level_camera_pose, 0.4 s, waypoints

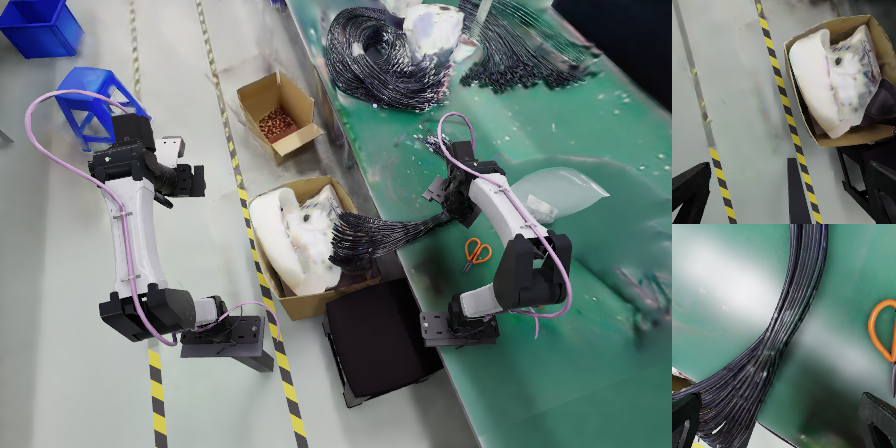R 302 842 491, 7 97 24, 77 10 -63, 90. L -354 681 457, -2 90 44, 100 0 5, 90. Camera 990, 0 88 47, 100 0 0
R576711373507597524577510437090 L412670364498590544600500505090

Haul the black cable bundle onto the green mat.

R571734376508599514541510409090
